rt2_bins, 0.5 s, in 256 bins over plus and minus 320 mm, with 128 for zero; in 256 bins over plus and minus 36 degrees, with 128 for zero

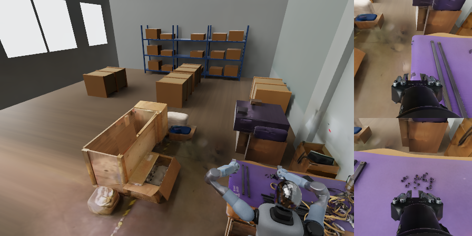R 764 -139 35, 57 5 -82, 9 -100 0, 22. L 623 311 115, 57 -1 -82, 1 -100 1, 42. Camera -922 442 1565, 84 27 -47, 31 -95 0

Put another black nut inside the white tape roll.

0 134 129 123 128 128 128 201 128 128 128 128 128 128 151
